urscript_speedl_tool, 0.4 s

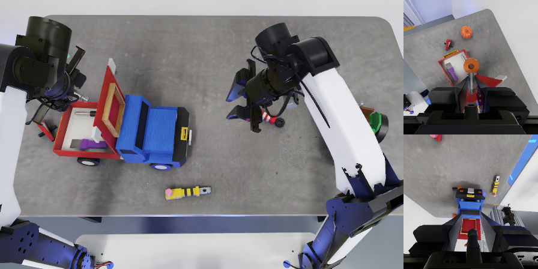R 68 574 322, -53 85 4, -3 3 -100, 40. L -282 531 339, -17 89 42, 51 -29 81, 14. Camera 835, 1 91 41, 100 -1 0

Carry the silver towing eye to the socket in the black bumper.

speedl(in_tool([0.000, 0.000, 0.000, 0.00, 0.00, 0.00]), a=5) # right
rq_move(142) # right
speedl(in_tool([-0.035, 0.047, -0.077, -0.28, 0.28, 0.19]), a=5) # left
rq_move(255) # left
